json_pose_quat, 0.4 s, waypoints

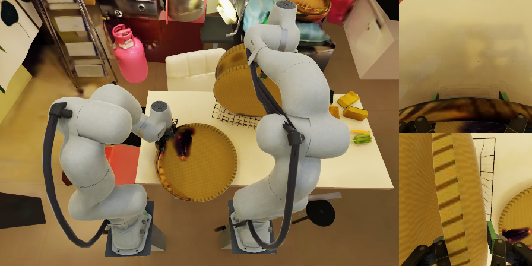R 567 -333 365, 1 -2 -100, -97 26 -1, 53. L 389 131 23, -1 1 -100, 81 -58 -2, 87. Camera -191 -16 1193, 48 -2 -88, -2 -100 2
{"right": {"position": [0.567, -0.333, 0.365], "rotation": [0.005, 0.609, -0.793, 0.011], "gripper": 0.053}, "left": {"position": [0.389, 0.131, 0.023], "rotation": [0.007, -0.889, -0.458, 0.003], "gripper": 0.087}}

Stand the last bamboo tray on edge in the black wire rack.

{"right": {"position": [0.578, -0.338, 0.357], "rotation": [-0.003, 0.611, -0.792, 0.004], "gripper": 0.013}, "left": {"position": [0.385, 0.126, 0.023], "rotation": [-0.001, -0.889, -0.458, -0.001]}}
